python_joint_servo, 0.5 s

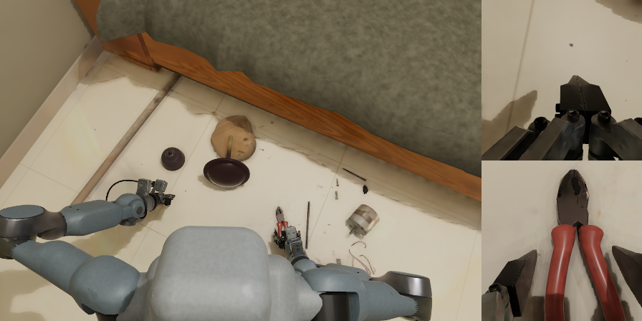R joints -61 36 -50 94 56 13 37, 251 -216 20, 63 14 -77, 23 -97 0, 67. L joints 9 -27 83 -94 -97 4 -10, 369 244 81, 35 -32 -88, -23 -94 25, 0. Camera 33 -37 1484, 33 0 -94, 2 -100 0
right.servo_j([-1.058, 0.636, -0.873, 1.643, 0.978, 0.233, 0.640])
right.gripper.move(0.067)
left.servo_j([0.159, -0.476, 1.457, -1.648, -1.699, 0.073, -0.177])
left.gripper.move(0.000)

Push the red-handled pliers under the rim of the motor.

right.servo_j([-1.051, 0.647, -0.871, 1.627, 0.984, 0.227, 0.633])
right.gripper.move(0.068)
